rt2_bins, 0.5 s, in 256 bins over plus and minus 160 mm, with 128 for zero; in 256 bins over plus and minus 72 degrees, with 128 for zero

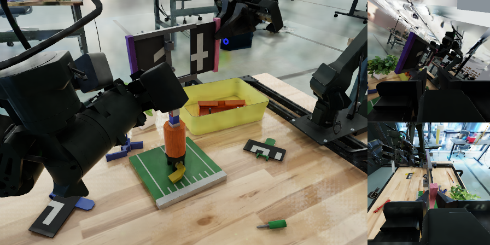R 64 -132 303, -2 85 -52, 100 3 1, 12. L -27 32 277, 58 -81 10, -73 -46 51, 20. Camera -391 168 452, 75 -37 -55, -45 -89 0

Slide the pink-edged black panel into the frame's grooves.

0 127 135 128 128 128 128 255 128 128 128 128 128 128 189
